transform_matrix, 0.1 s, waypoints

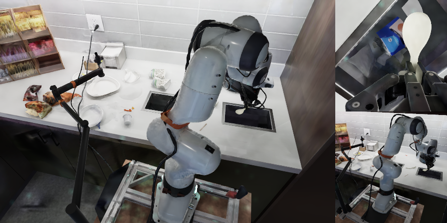R 545 -246 61, 1 -4 -100, 67 75 -2, 10. Camera -397 -75 877, 68 21 -71, 29 -96 0
matrix: -0.746 0.666 0.006 0.545 0.666 0.745 -0.035 -0.246 -0.028 -0.023 -0.999 0.061; gripper: 0.010

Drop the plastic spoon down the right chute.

matrix: -0.745 0.667 0.002 0.543 0.667 0.745 0.001 -0.243 -0.001 0.002 -1.000 0.068; gripper: 0.000
